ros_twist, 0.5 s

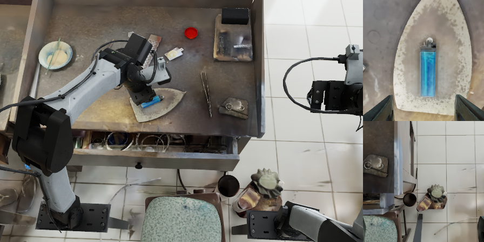R 270 -348 318, 47 1 -88, 1 -100 -1, 98. L 383 119 95, 19 -18 -97, -88 -47 -9, 53. Camera -40 -14 911, 37 2 -93, 4 -100 0

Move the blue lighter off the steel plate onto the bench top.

right_twist: {linear: {x: 0.000, y: 0.000, z: 0.000}, angular: {x: 0.00, y: 0.00, z: 0.00}}
right_gripper: {position: 0.098}
left_twist: {linear: {x: 0.017, y: -0.005, z: -0.065}, angular: {x: 0.06, y: 0.12, z: -0.01}}
left_gripper: {position: 0.052}
